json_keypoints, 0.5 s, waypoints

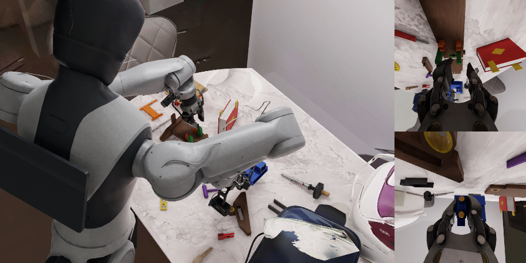R 368 -289 67, 59 -18 -78, 25 97 -3, 19. L 506 -24 103, 11 -23 -97, 97 -18 16, 29. Camera -613 -669 1398, 60 35 -72, 50 -87 0
{"right": {"points": [296.5, -267.0, 160.7, 362.9, -307.6, 67.2, 372.9, -269.5, 66.1]}, "left": {"points": [492.5, 4.3, 218.6, 529.9, -28.2, 106.6, 482.1, -19.5, 98.9]}}

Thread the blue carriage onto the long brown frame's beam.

{"right": {"points": [296.7, -267.1, 160.9, 365.6, -298.3, 67.2, 370.7, -279.0, 66.7]}, "left": {"points": [494.2, 1.4, 206.1, 530.9, -29.9, 93.5, 482.4, -21.0, 86.2]}}
